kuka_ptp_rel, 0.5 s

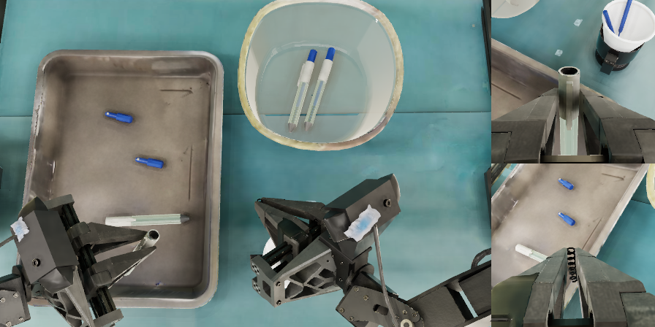R joints 30 6 23 -70 64 132, -44 -26 204, 61 63 -49, 54 -78 -33, 6. L joints -41 -10 46 71 54 -116, -85 117 174, 36 -75 -55, -88 -47 6, 14. Camera -157 -4 812, 26 0 -97, 1 -100 0

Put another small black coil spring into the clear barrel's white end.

R: PTP_REL {A1 -0.12, A2 10.21, A3 -8.20, A4 -15.17, A5 6.07, A6 6.37}
R: GRIP(0.0)
L: PTP_REL {A1 -2.13, A2 4.41, A3 2.43, A4 12.78, A5 6.19, A6 -17.24}
L: GRIP(0.0)
